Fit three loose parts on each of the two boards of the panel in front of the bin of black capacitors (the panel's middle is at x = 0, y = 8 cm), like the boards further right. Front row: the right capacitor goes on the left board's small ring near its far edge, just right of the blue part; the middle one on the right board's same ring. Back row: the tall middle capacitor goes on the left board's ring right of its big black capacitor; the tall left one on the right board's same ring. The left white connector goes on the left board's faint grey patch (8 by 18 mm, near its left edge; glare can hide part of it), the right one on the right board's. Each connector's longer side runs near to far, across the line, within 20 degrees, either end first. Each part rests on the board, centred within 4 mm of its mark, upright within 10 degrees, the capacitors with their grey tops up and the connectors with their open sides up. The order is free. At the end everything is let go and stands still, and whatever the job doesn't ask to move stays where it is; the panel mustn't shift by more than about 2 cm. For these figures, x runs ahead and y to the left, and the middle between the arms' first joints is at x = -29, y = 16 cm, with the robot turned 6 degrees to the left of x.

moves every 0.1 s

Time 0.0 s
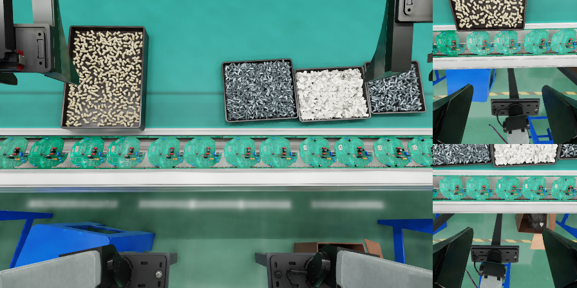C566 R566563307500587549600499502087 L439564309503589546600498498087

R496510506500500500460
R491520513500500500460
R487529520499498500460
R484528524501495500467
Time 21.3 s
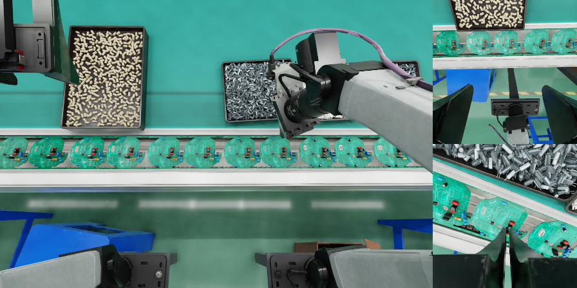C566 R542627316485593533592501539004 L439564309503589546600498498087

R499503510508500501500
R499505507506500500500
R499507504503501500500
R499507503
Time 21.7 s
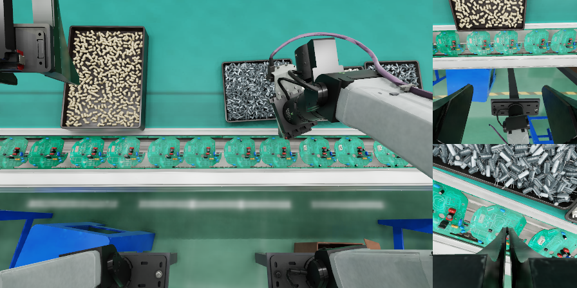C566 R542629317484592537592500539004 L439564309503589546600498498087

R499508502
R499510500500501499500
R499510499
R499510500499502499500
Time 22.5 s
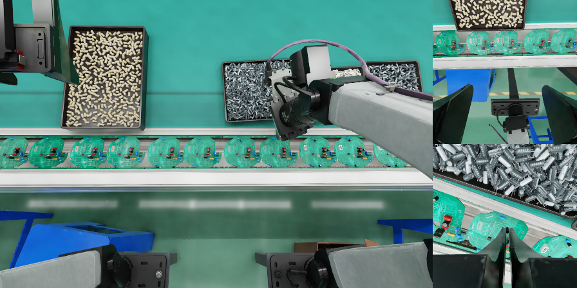C566 R541633318485592536592500538004 L439564309503589546600498498087

hold
hold
R500504499
R500507499
R499508500
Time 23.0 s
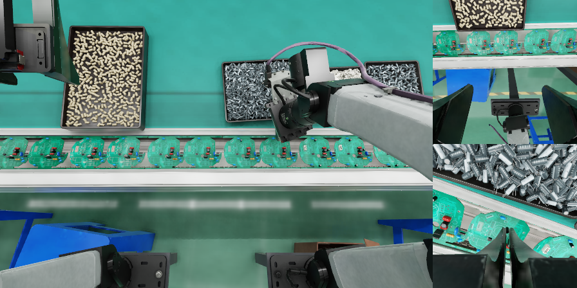C566 R541634317485592536593500538004 L439564309503589546600498498087

R499508501
R499508501
R499507501
R499506501
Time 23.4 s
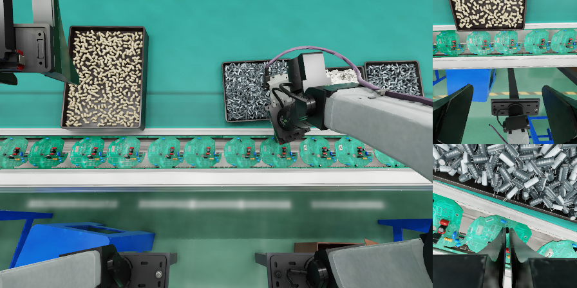C566 R541637317485592536593500538004 L439564309503589546600498498087

R499504501
R500503501
R500502500
R500502500
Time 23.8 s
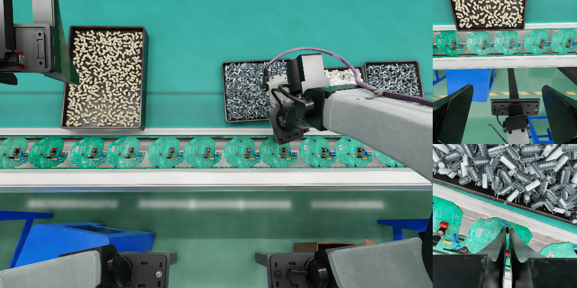C566 R541637317485592537593500538004 L439564309503589546600498498087

R500502500
R500502499
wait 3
R500501500500500499514
R500501500500500499505
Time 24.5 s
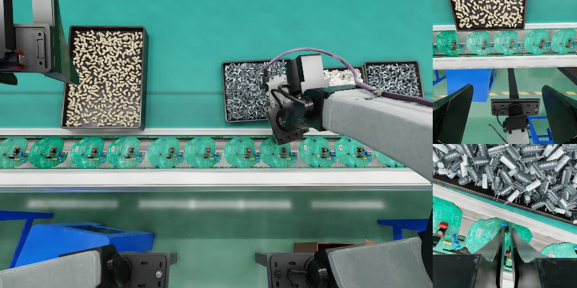C566 R541637317486592537593499538011 L439564309503589546600498498087

R500500500
hold
R501478502502500500500
R500456504504500501500
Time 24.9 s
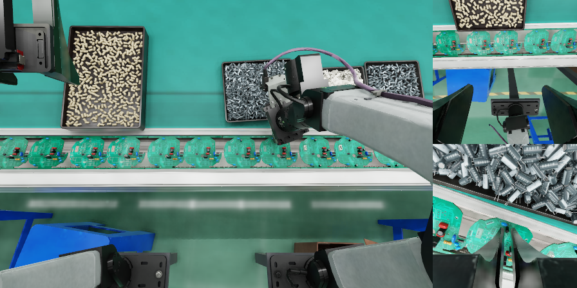C566 R541637317486592536593499538008 L439564309503589546600498498087

R497436507503501503507
R495420510503501505507
R492430517497501505505
R491449517490501504500
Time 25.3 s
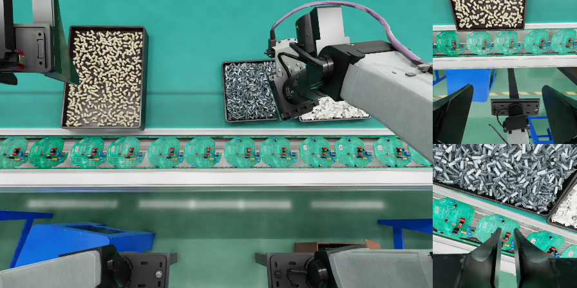C566 R539615326485589543593498537015 L439564309503589546600498498087

R491468520487502502500
R492484520486502501500
R495487517488503499500
R493489520491503499500
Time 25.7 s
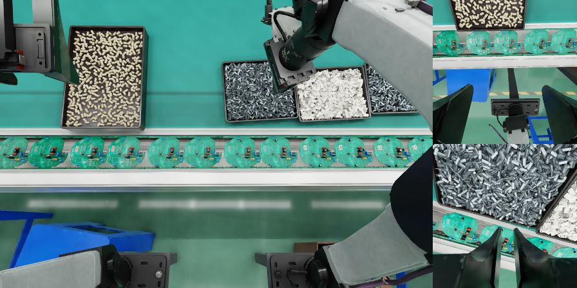C566 R537609338486592536594501534015 L439564309503589546600498498087

R493492521493502499500
R494497519494502499500
R497499511494502498500
R499504503495502498500
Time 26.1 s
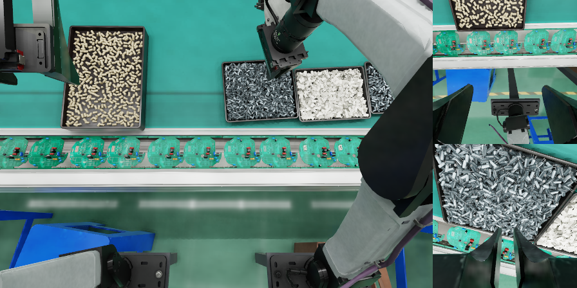C566 R534610346487593534595502533015 L439564309503589546600498498087

R499506499497501499500
R500508498
R500510498
R500512499
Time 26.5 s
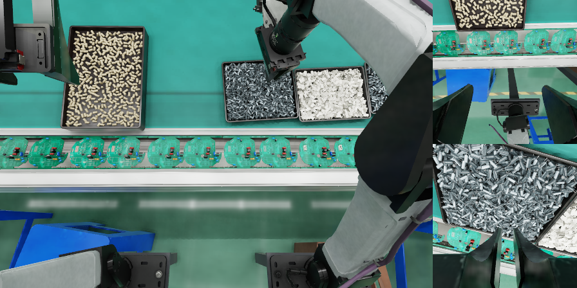C566 R534611346487594533595502532015 L439564309503589546600498498087

R499513501
R499512502
R499512502500501499500
R499509502
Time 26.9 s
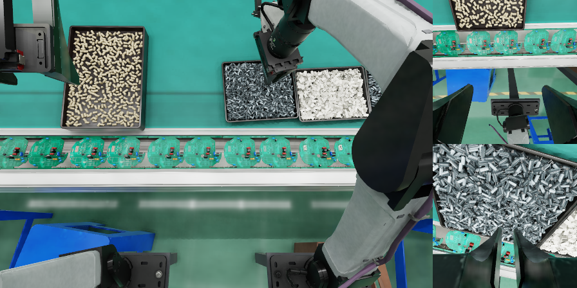C566 R534614346488594532595501532015 L439564309503589546600498498087

R500507502
R500503502
R501503502
R501503501
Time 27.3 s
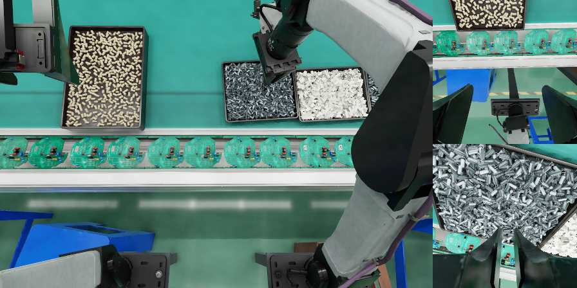C566 R534615347488594533595501532015 L439564309503589546600498498087

R501503500
R501503500
R501503500
R501503500
R501503500
R501503500
R501503500
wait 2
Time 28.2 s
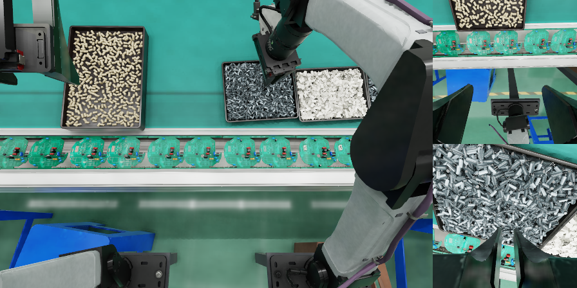C566 R534616347488594533595501531015 L439564309503589546600498498087

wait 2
R500504501
R499507502
R498510502
R499508501
R498507501
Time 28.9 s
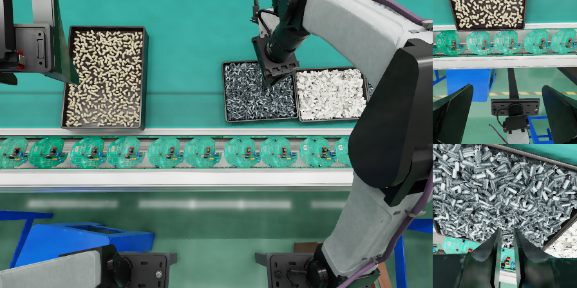C566 R534618347489594532595501531015 L439564309503589546600498498087

R498507502500500499500
R498506502
R498507501
R498506501
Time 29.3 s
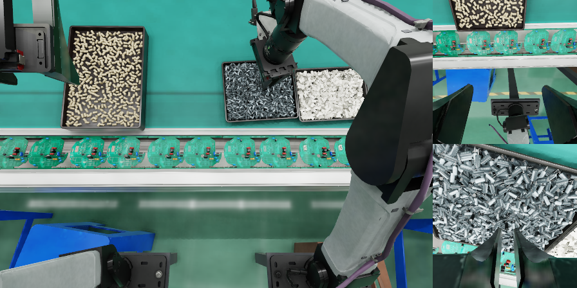C566 R533620348489594532595500531015 L439564309503589546600498498087

R498504501
R498503501
R498502500
hold
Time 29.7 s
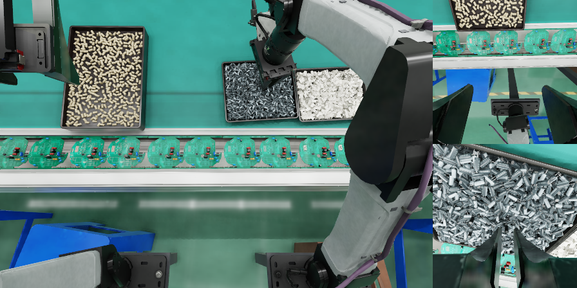C566 R533621348489594532595500531015 L439564309503589546600498498087

hold
hold
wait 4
R500499500500500500495
R500498500500500500495
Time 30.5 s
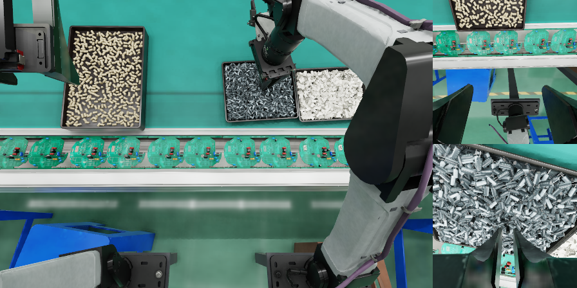C566 R533621348489594532595500531012 L439564309503589546600498498087

R500498500500500500495
R500498500500500500495
R500497500500500500495
R500497500500500500495
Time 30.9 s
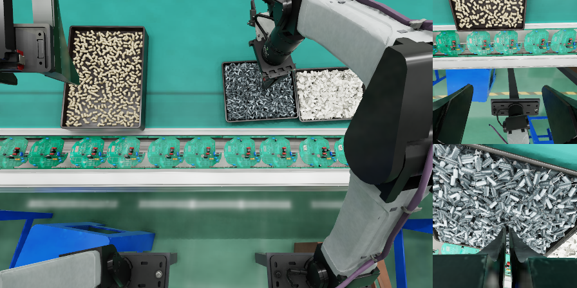C566 R533621348489594532595500531004 L439564309503589546600498498087

R500497500
R500497500
R500473499502500501500
R501449498504500501508
R496448484504499504500
R491455469504498508500
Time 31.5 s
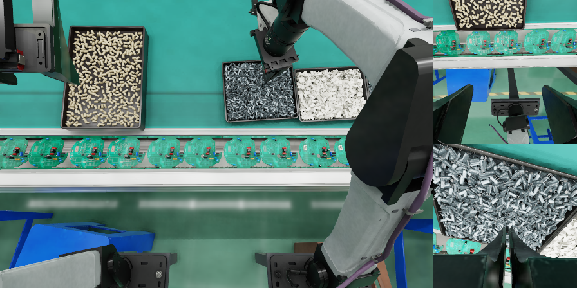C566 R533614348489593535595500531004 L439564309503589546600498498087

R489467459502497509500
R488480454501497510500
R487489455501498510500
R486497454502498511500
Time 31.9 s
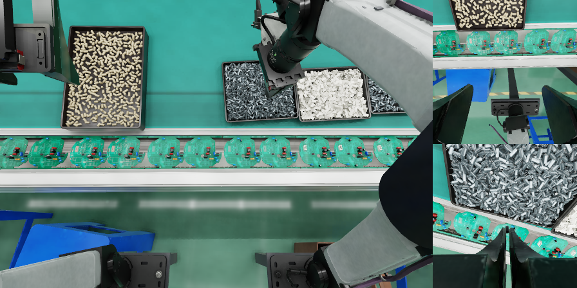C566 R532612332485594531595505532004 L439564309503589546600498498087

R487491473505498510500
R486492478507498510500
R486495479508499510500
R486503467506499510500
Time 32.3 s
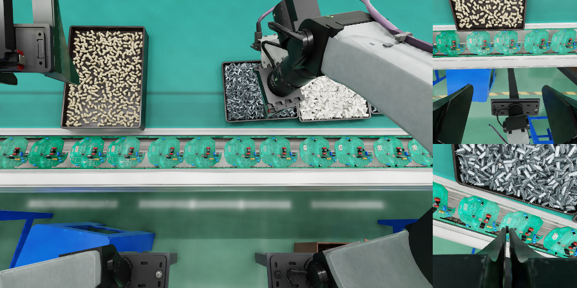C566 R530616321481593530594508532004 L439564309503589546600498498087

R487496479506499510500
R486500486507499510500
R485506490508499509500
R485513484506499508500
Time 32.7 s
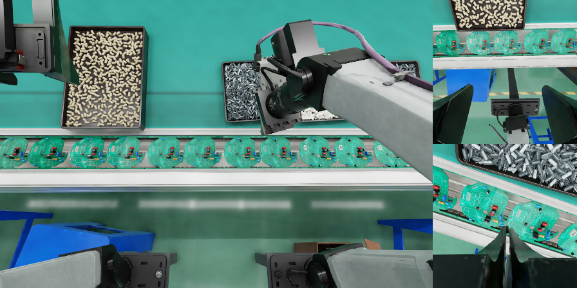C566 R529622313479593530594511532004 L439564309503589546600498498087

R486506490506499508500
R489501501507499507500
R491500506507500505500
R492502505506500504500
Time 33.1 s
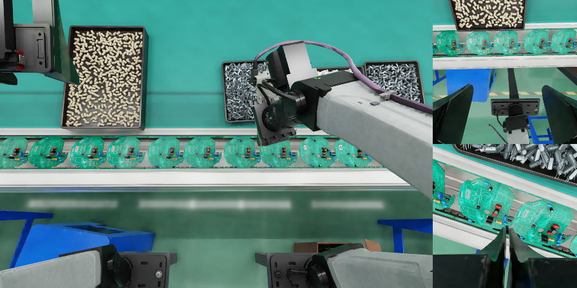C566 R527627310477592531594512532004 L439564309503589546600498498087

R493503504504500503500
R495504504504500502500
R497504504503500502500
R497507502502500501500
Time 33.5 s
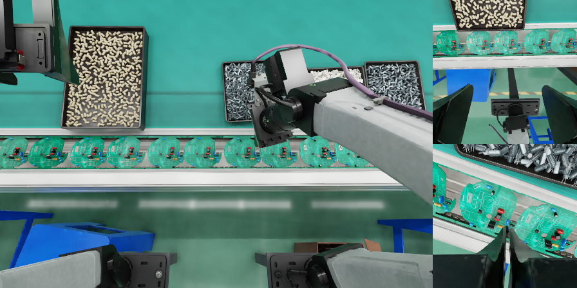C566 R526629310477591533594513532004 L439564309503589546600498498087

R498508502
R499508502501500500500
R499505502
R499502503
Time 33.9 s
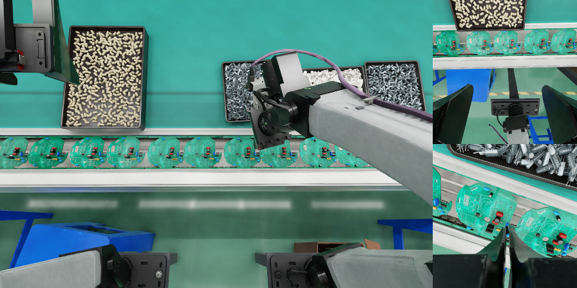C566 R526632310477592532594512532004 L439564309503589546600498498087

R499499502
R499499502
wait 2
R499503501
R498506500
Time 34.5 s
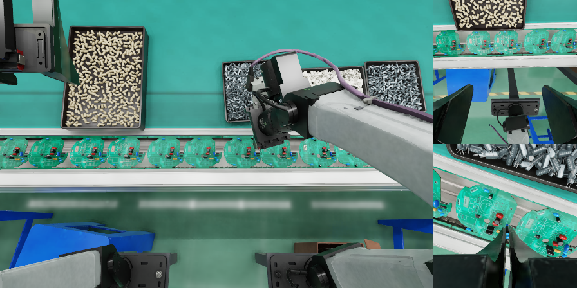C566 R526632311477592533594512532004 L439564309503589546600498498087

R498507500501500500500
R498507500
R498506501
R498506501
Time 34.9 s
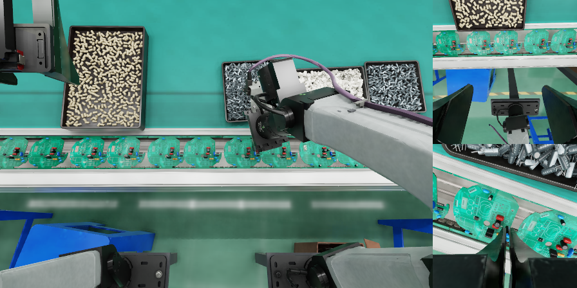C566 R525635310478592532594512532004 L439564309503589546600498498087

R498505502
R499503502
R499501502
hold
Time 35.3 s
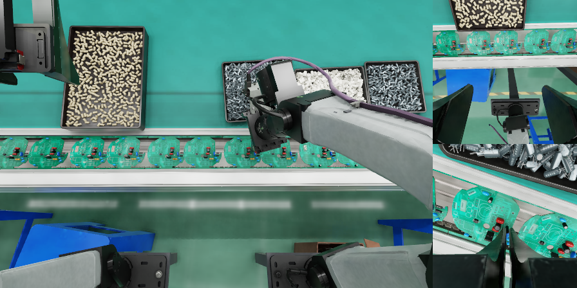C566 R525636310478592533594512532004 L439564309503589546600498498087

hold
hold
hold
hold
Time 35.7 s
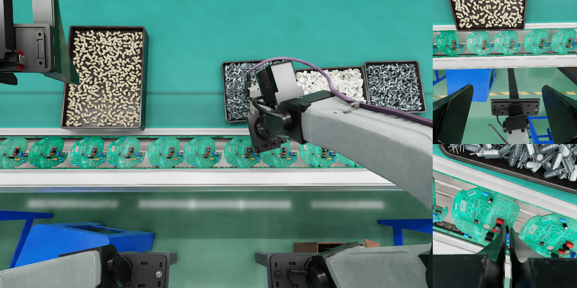C566 R525636310477592533594512532004 L439564309503589546600498498087

hold
hold
hold
R500499500501500500514
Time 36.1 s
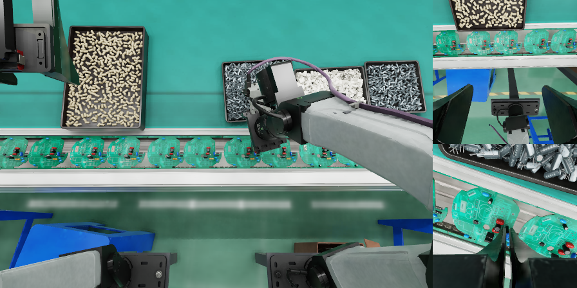C566 R525636310477592533594512532006 L439564309503589546600498498087

R500499500501500500505
R500498501
R500497501501500500495
R499474504503500501500
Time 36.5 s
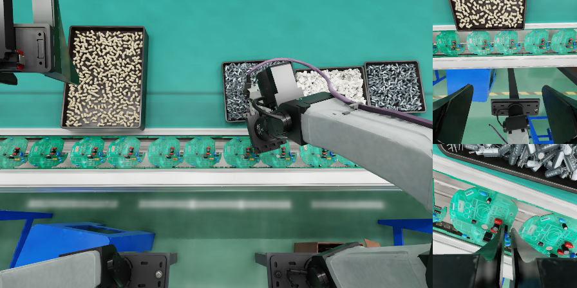C566 R525637310478592533594512532008 L439564309503589546600498498087

R499451506505501501500
R501439514503500499508
R504436522500499497508
R506446531496498495506
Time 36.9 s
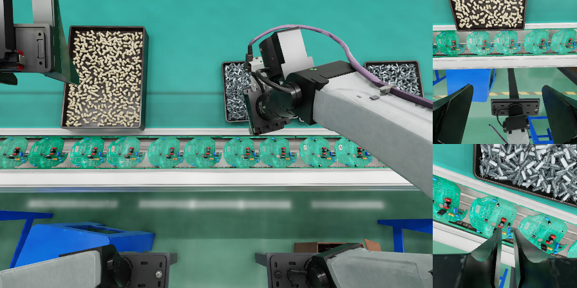C566 R523619318476589540594511533015 L439564309503589546600498498087

R508460534492498492500
R511476533490499491500
R512483529491499491500
R512484526492499492500
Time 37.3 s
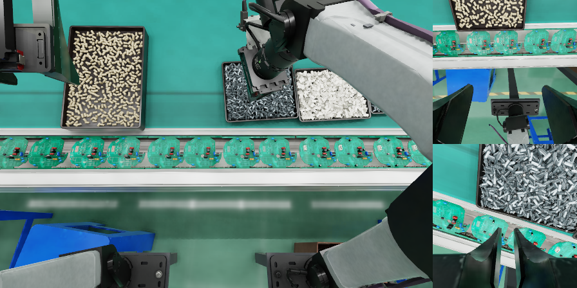C566 R522610333481591537594507533015 L439564309503589546600498498087

R511489528493499492500
R510494529494499493500
R510500524494499493500
R510501515494499494500
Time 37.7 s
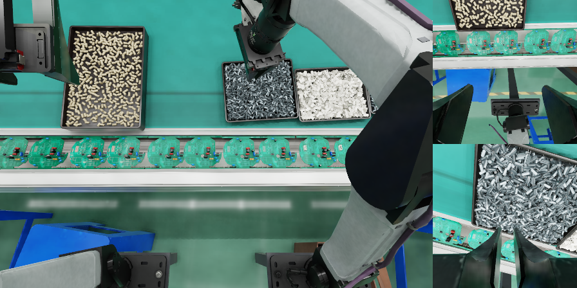C566 R522608345485592535594503533015 L439564309503589546600498498087

R509506506495500495500
R507510500496500497500
R506512498497500497500
R504514498497500498500
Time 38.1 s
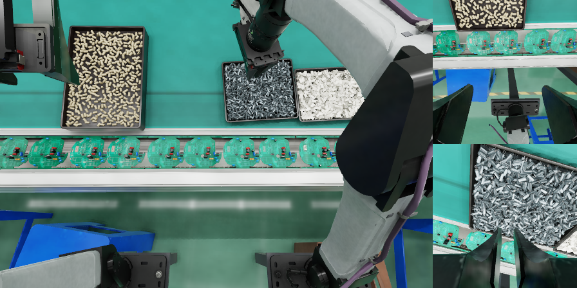C566 R522609346487593534595502533015 L439564309503589546600498498087

R503516499497500498500
R502515502
R501515504
R501516504
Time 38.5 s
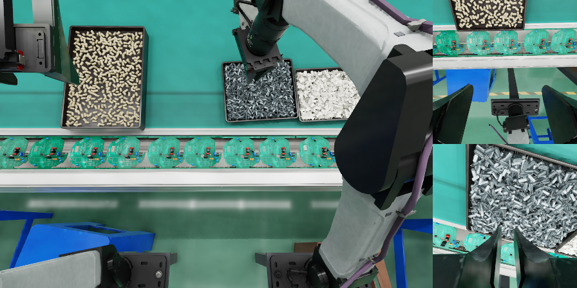C566 R522612346487594533595502532015 L439564309503589546600498498087

R501514503
R501511502
R501508501
R501507501
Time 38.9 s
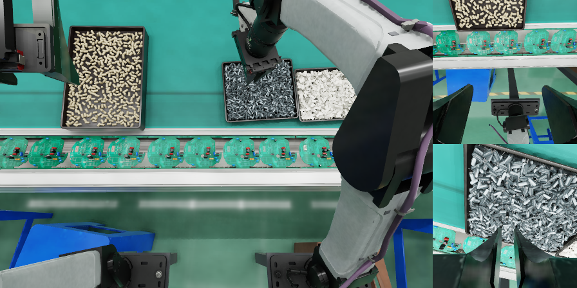C566 R522614347487593533595501532015 L439564309503589546600498498087

R501507500
R501507500
R501507499
R502507499
R502507499
R501507500
R501506500
R501506500
R501506500
R501506500
R501510501499501499500
R500513501
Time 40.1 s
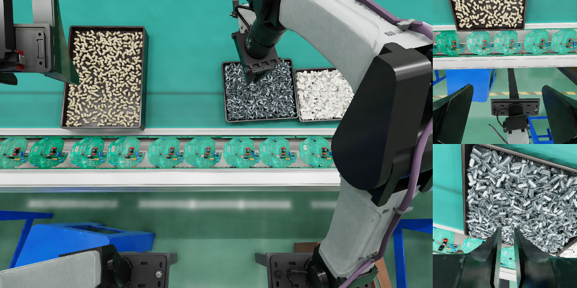C566 R522615347488594533595501532015 L439564309503589546600498498087

R499513502
R499509502
R498508503
R499509502500501499500
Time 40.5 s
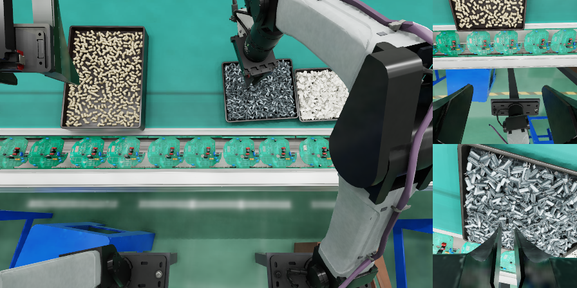C566 R522618347488594533595501532015 L439564309503589546600498498087

R499508501
R499509501
R500508501
R500507501
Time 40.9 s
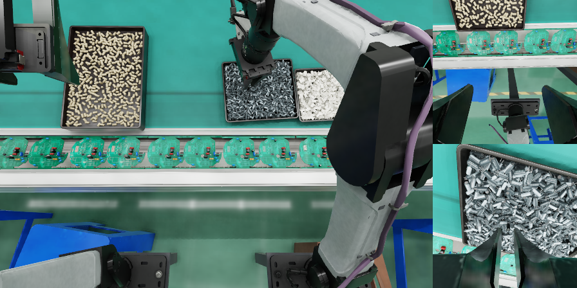C566 R522619348489594533595500531015 L439564309503589546600498498087

R501505500
R501504500
R501503499
R501503499
R501503499
R501503499
R501502500
R501502499
R501502499
R501502499
R501502499
R501502499
R501503499
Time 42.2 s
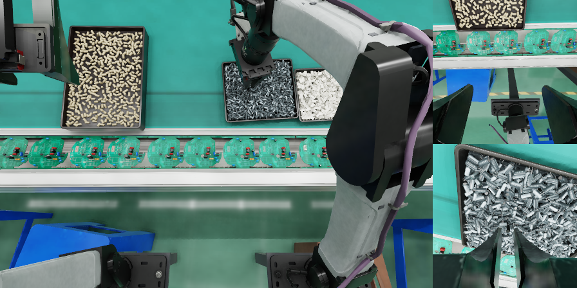C566 R522620348489594533595500531015 L439564309503589546600498498087

R500503500
R500503500500500500495
R500502501500500500495
R500501500500500500495
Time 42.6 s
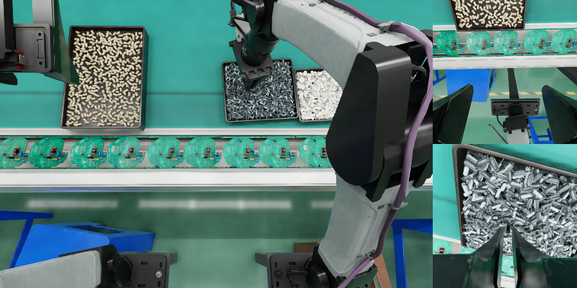C566 R522621348489594533595500531010 L439564309503589546600498498087

R500500501500500500495
R500500501500500500495
R500500501500500500495
hold
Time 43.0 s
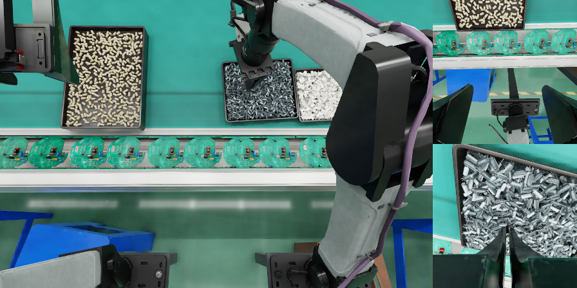C566 R522621348489594533595500531004 L439564309503589546600498498087

hold
R500479500
R500459499501500500508
R508452488502498503500
R517456475502497505500
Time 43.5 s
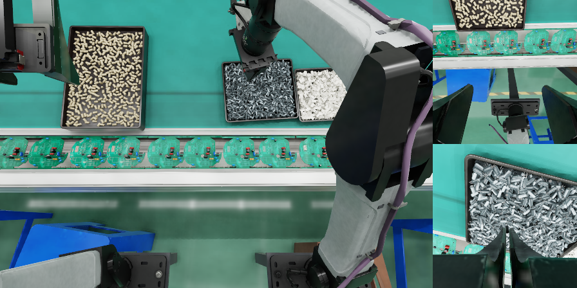C566 R522614349488593535595500531004 L439564309503589546600498498087

R521465465500496506500
R526471461501496508500
R527479463503496509500
R525487464504496509500
